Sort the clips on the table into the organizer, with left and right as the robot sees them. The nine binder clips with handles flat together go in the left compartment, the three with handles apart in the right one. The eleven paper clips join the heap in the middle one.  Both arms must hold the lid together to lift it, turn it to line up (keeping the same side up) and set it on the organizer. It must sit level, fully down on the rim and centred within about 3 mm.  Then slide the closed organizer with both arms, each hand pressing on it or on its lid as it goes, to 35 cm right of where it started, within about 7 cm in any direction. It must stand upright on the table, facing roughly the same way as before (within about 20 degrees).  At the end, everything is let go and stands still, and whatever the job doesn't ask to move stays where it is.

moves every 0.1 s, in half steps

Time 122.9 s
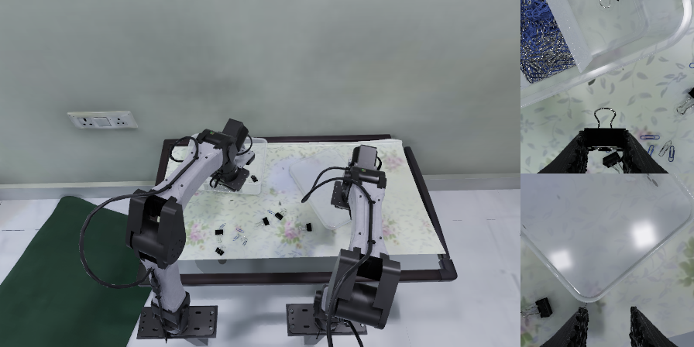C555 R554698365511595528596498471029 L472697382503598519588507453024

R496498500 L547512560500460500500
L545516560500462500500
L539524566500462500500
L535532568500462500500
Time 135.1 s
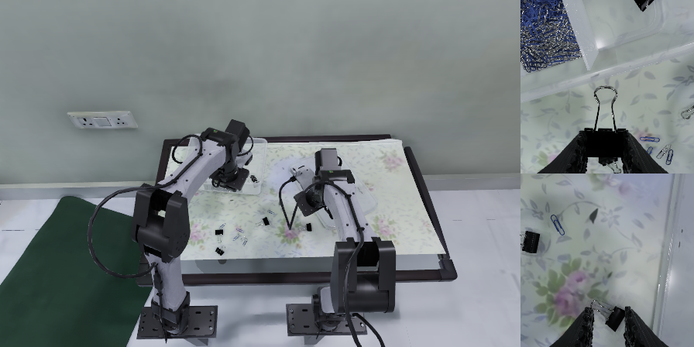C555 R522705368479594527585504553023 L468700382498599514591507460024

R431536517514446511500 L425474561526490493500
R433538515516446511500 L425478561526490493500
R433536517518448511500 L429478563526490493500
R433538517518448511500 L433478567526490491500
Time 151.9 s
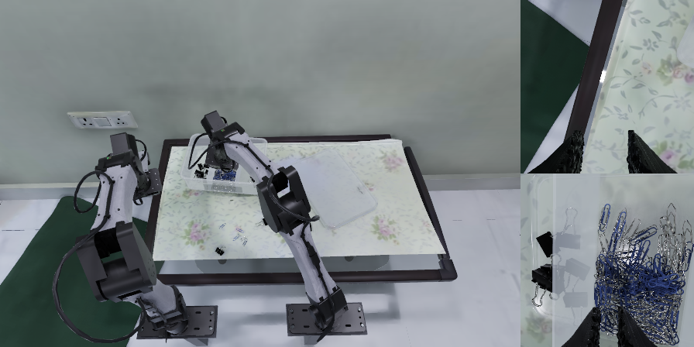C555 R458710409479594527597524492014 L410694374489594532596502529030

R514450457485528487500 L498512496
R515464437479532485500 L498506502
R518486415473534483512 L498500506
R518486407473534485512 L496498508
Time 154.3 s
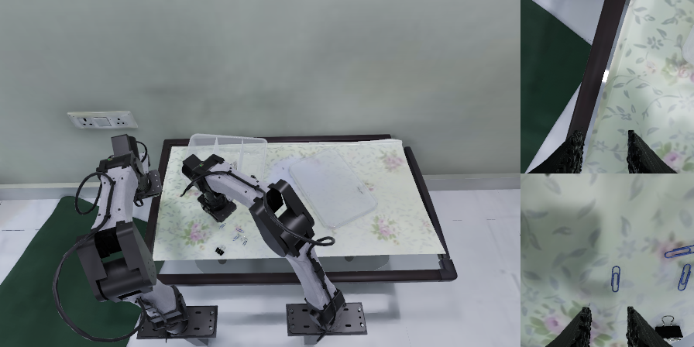C555 R460717364497600496572499430026 L410696374487594531595503530030

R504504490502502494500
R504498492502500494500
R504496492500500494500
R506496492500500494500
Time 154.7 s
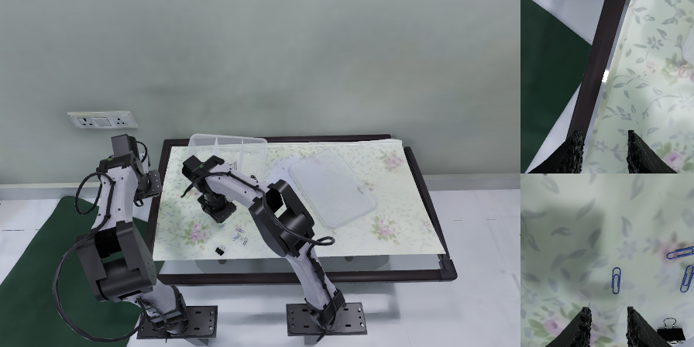C555 R460718364497600496571500430026 L410696374487594531595503530030

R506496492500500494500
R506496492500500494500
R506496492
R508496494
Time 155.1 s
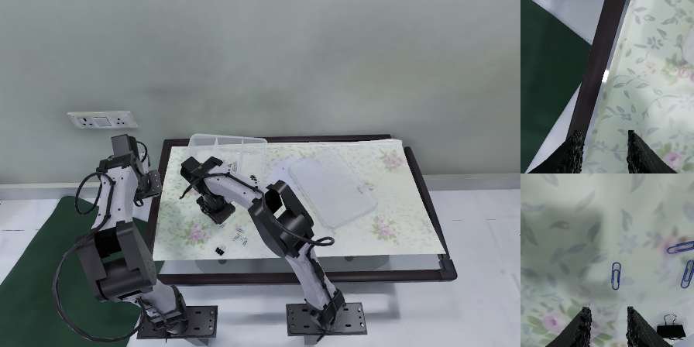C555 R459718363497600496572499430026 L410696374487594531595503530030

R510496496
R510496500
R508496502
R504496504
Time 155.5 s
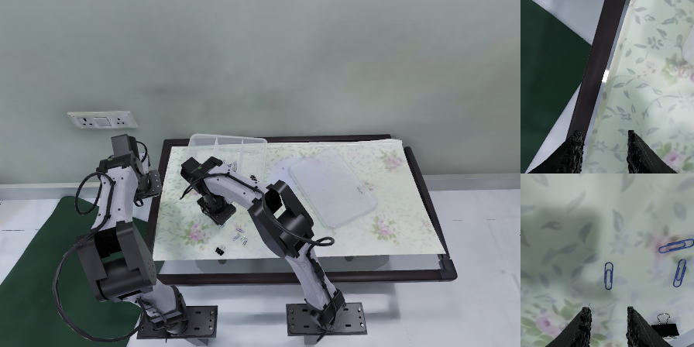C555 R460718363499600495571497430026 L410696374487594531595503530030

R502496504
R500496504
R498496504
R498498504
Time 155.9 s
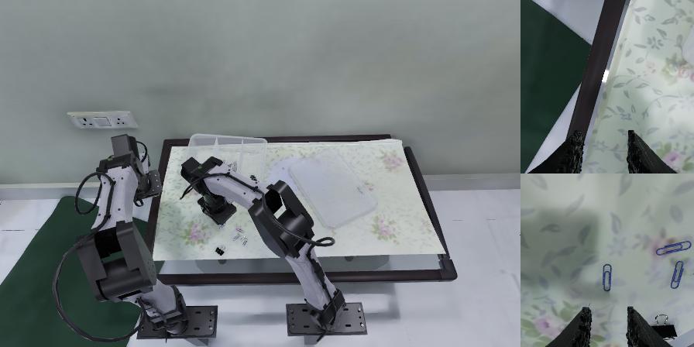C555 R461717363499600495571497430026 L410696374487594531595503530030

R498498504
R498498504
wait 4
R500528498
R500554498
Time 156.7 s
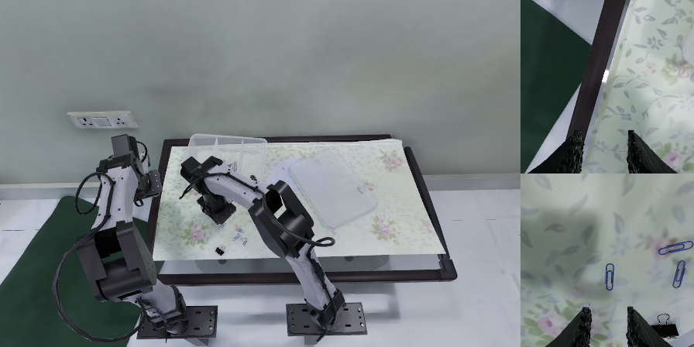C555 R460717363499600496571498430026 L410696374487594531595503530030

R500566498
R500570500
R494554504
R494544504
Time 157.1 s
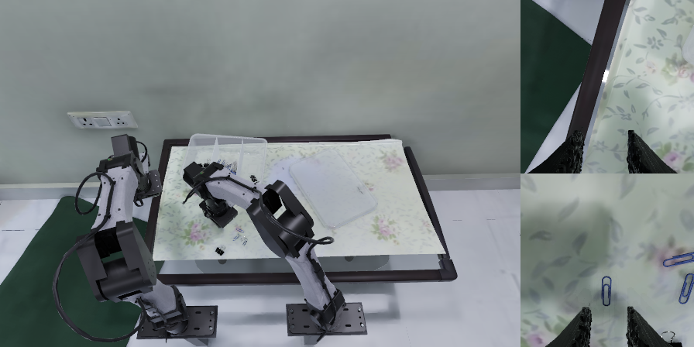C555 R461722363498600497571499430026 L410696374487594531595503530030

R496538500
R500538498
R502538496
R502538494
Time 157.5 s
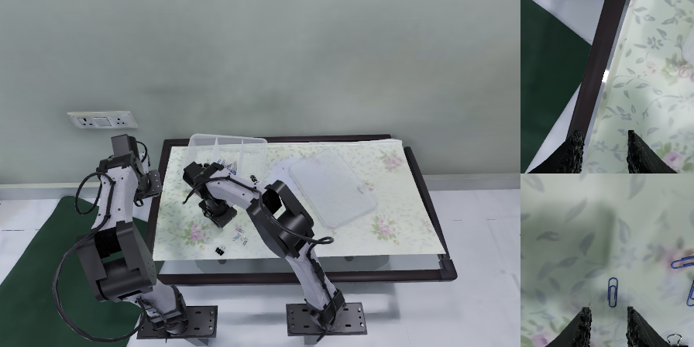C555 R460722363497600498571500430026 L410696374487594531595503530030

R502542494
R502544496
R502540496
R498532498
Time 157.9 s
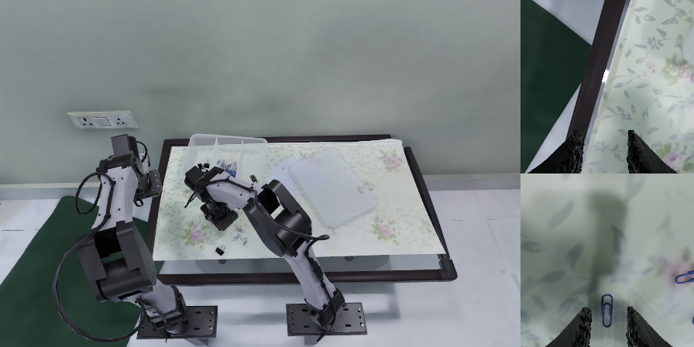C555 R461727363499600497571499430026 L410696374487594531595503530030

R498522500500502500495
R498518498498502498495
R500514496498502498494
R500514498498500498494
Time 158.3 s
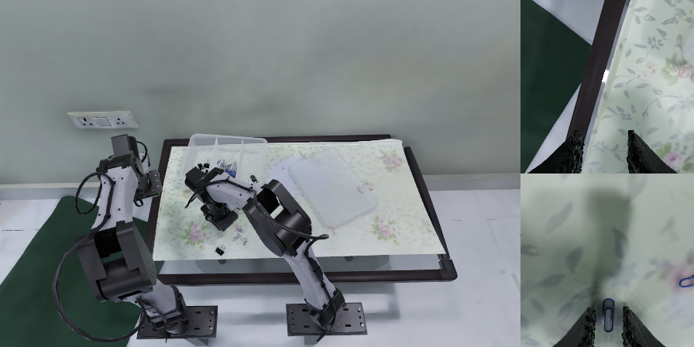C555 R461728363498600497571499429019 L410696374487594531595503530030

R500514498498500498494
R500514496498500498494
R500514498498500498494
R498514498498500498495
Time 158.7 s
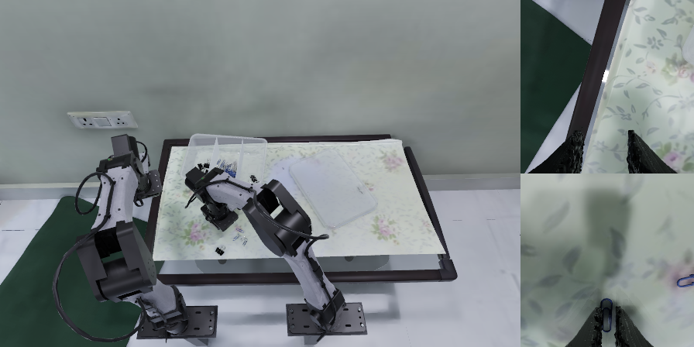C555 R461728363499600497571499429011 L410696374487594531595503530030

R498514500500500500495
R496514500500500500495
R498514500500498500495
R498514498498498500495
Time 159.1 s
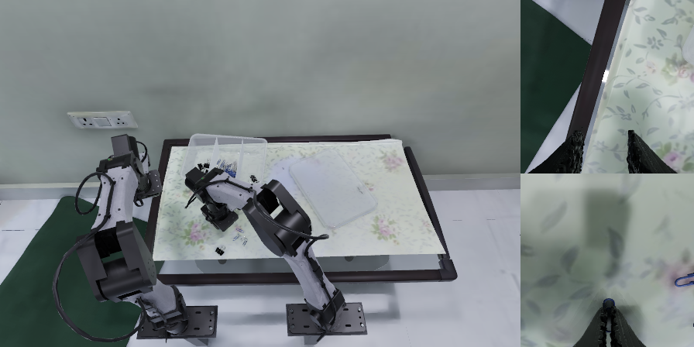C555 R461728363499600496571498429006 L410696374487594531595503530030

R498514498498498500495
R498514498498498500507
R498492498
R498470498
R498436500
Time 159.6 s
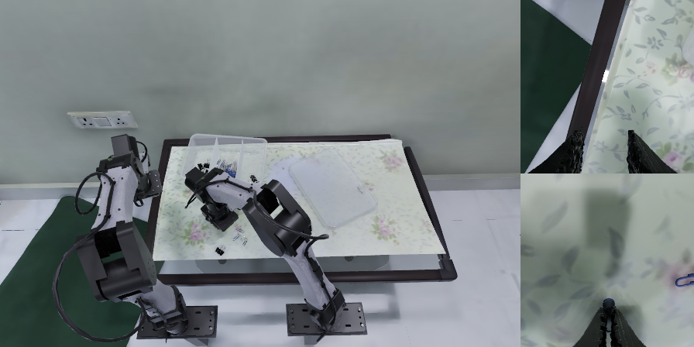C555 R461728363499600497571498429006 L410696374487594531595503530030

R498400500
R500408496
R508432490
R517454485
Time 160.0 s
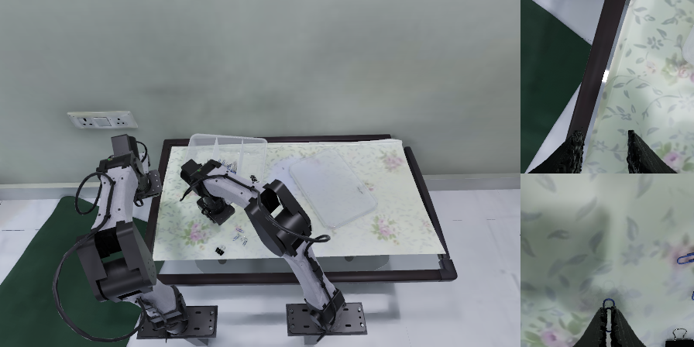C555 R459721364499600497571499429006 L410696374487594531595503530030

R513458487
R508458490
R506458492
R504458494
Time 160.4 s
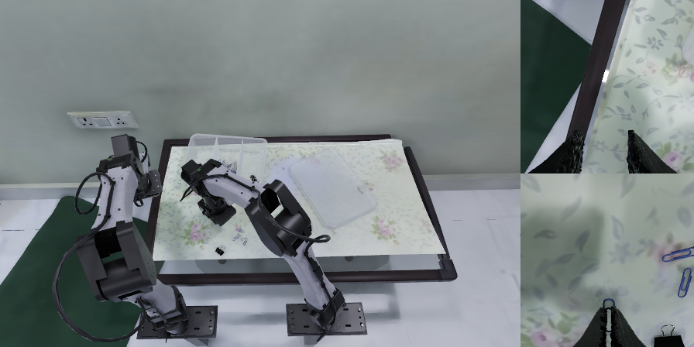C555 R461720363501600495571496429006 L410696374487594531595503530030

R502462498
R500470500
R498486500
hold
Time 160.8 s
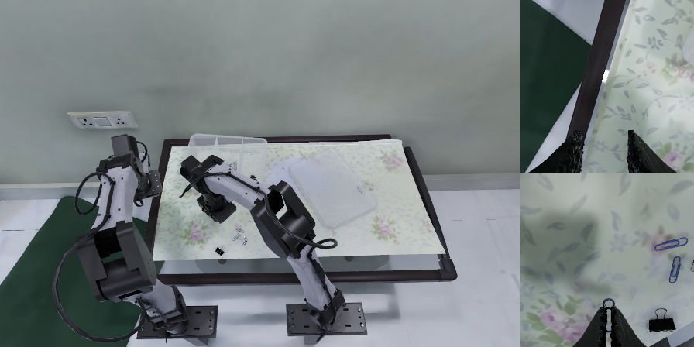C555 R461715363499600496571498429006 L410696374487594531595503530030

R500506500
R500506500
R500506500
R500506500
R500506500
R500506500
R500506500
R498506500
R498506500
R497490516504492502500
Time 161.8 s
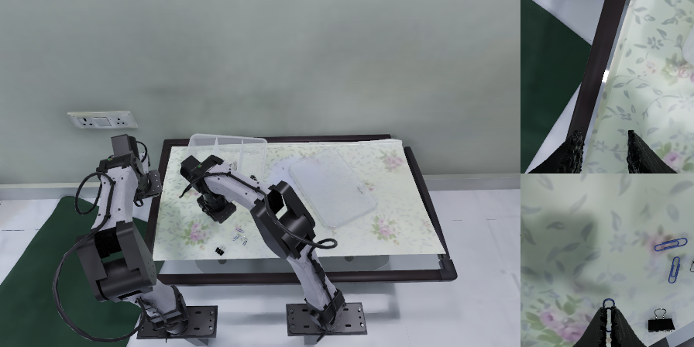C555 R461715363499600496571498430006 L410696374487594531595503530030

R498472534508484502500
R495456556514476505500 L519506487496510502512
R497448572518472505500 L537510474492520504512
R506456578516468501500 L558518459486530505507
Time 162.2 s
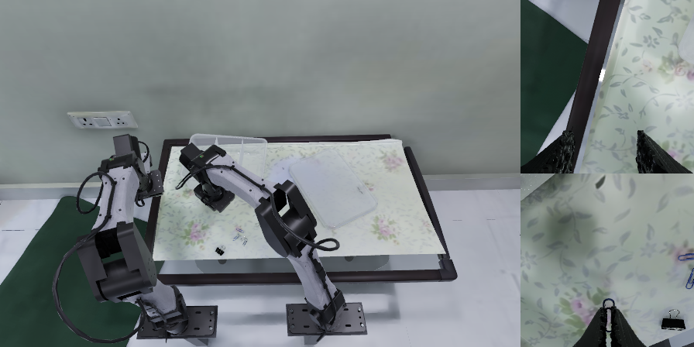C555 R458706370492600504578509438006 L412696373488594531596503526041

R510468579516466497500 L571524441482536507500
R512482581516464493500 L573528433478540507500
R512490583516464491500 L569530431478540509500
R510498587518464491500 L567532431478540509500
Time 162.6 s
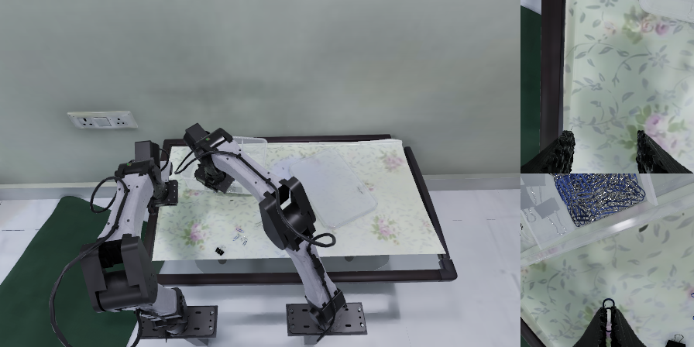C555 R458700383488599512587516453006 L424698367491596526600507507041

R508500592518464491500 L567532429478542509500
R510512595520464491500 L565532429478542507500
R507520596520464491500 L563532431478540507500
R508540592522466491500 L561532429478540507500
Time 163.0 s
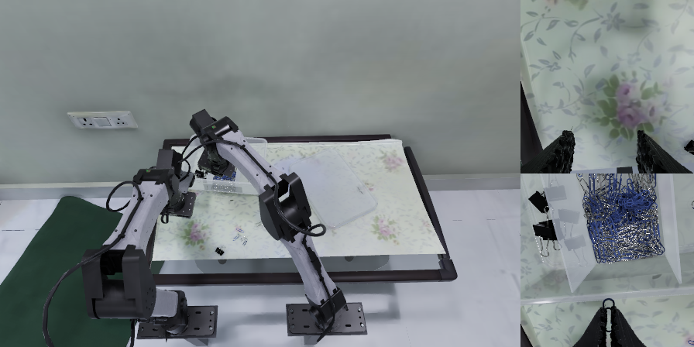C555 R459699395486598517593519469006 L436701360494598521599509486041

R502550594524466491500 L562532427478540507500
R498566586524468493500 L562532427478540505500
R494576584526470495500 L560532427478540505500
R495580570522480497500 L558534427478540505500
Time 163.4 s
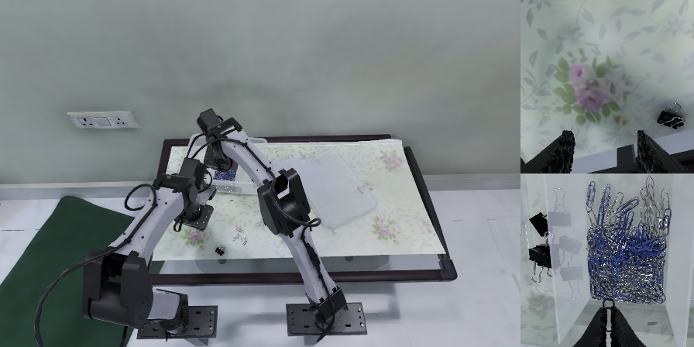C555 R460706403485596522597518485006 L447704353496599515593509465041

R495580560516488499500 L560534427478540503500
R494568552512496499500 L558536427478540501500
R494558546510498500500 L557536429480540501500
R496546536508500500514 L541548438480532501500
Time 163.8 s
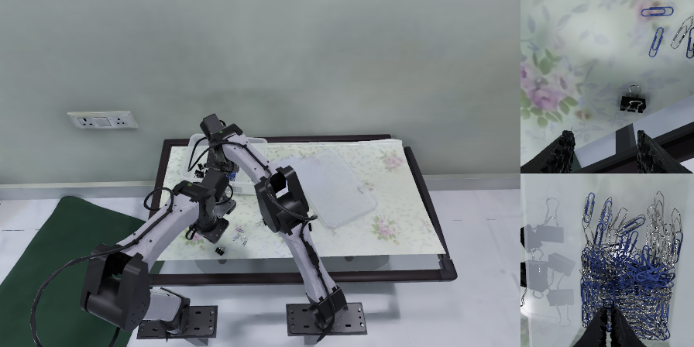C555 R459713407485596525598518490008 L457708345497599510584508446041

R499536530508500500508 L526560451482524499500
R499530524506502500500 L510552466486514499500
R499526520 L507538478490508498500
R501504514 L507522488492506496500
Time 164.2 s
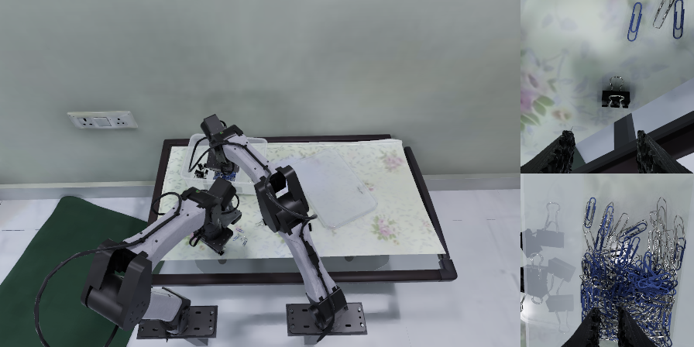C555 R459714408484595526598519491014 L459712342496600506581507441041

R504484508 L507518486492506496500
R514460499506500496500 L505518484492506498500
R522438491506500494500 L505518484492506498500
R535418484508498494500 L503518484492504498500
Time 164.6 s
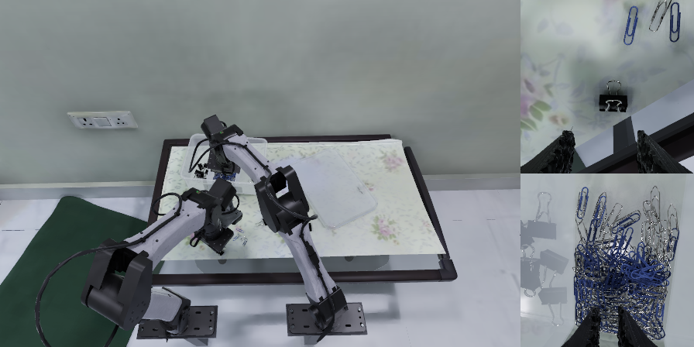C555 R461713406486596523598516491014 L459713342498600505580505440041

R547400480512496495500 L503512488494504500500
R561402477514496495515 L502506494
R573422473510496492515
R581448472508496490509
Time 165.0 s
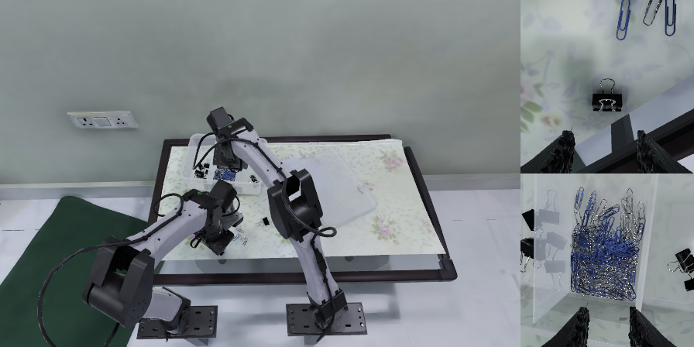C555 R468700400486596526599516494029 L459714341498600503579504439041

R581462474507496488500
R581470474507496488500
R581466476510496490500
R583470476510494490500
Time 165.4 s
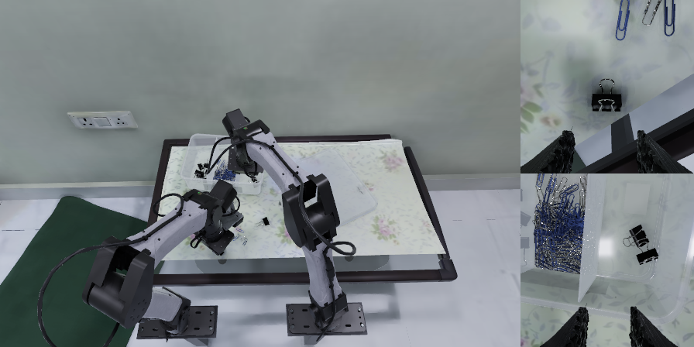C555 R481698393491597523599510496029 L459714341498600503579504439041

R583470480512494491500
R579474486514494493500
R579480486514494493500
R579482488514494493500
